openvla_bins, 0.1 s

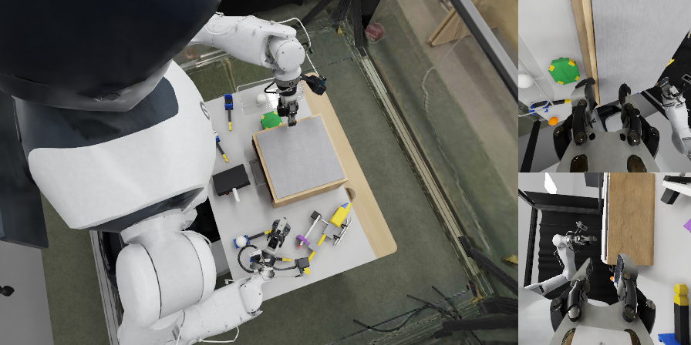R 79 157 920, 45 -85 28, 5 34 94, 42. L 101 -181 969, 13 61 78, 28 73 -62, 42. Camera 1072, 0 -27 -96

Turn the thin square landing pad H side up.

126 127 128 132 126 129 85 128 127 128 129 128 128 85
